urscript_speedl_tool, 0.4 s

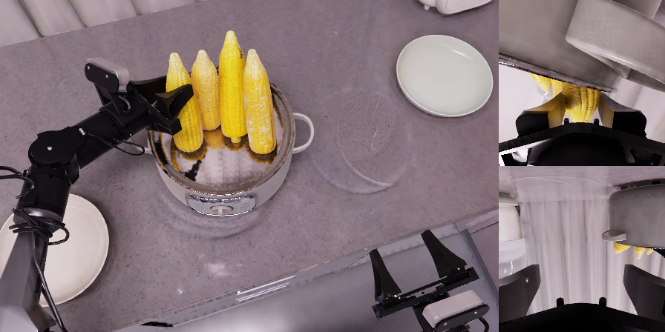R 245 653 121, -34 7 94, -94 -4 -33, 86. L -114 601 373, 67 26 70, -74 36 57, 43. Camera 770, 1 93 37, 100 -1 0

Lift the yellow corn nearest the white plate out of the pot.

speedl(in_tool([0.000, 0.000, 0.000, 0.00, 0.00, 0.00]), a=5) # right
rq_move(0) # right
speedl(in_tool([-0.002, 0.001, -0.001, -0.01, 0.00, 0.00]), a=5) # left
rq_move(255) # left
